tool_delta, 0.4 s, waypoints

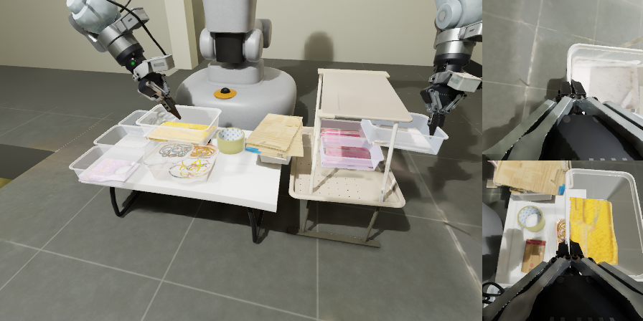R -166 293 614, 55 82 -17, -21 -6 -98, 2. L 471 326 553, -16 88 -45, -99 -12 12, 2. Camera 450, -1 58 81, 100 1 0

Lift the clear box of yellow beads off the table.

R482495484500500500498 L500500500500500500498
